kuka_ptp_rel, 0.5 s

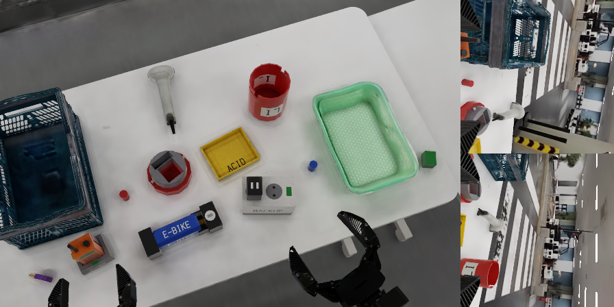R joints 62 -24 -3 -125 -10 -30 0, 273 -231 264, 97 25 -5, 25 -97 7, 102. L joints 47 15 -7 -132 15 2 6, 346 176 213, 96 -16 -24, -13 -98 16, 102. Camera 129 -21 1166, 34 -12 -93, -34 -94 0

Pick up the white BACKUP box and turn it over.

R: PTP_REL {A1 -6.25, A2 -15.19, A3 -5.47, A4 2.54, A5 -8.96, A6 14.10, A7 11.53}
